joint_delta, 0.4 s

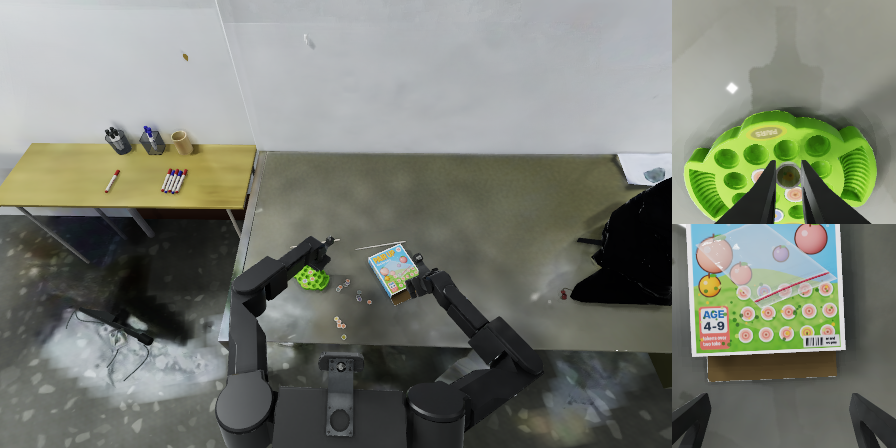R joints -41 49 54 -94 -61 -10 62, 483 -269 112, 38 19 -90, 43 -90 -1, 85. L joints 68 -14 -92 46 79 0 -69, 572 114 44, 1 -1 -100, -58 -82 0, 15. Camera -82 -12 1330, 56 4 -83, 4 -100 -2

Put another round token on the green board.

R500500500500500500500501 L496505500488498495508485
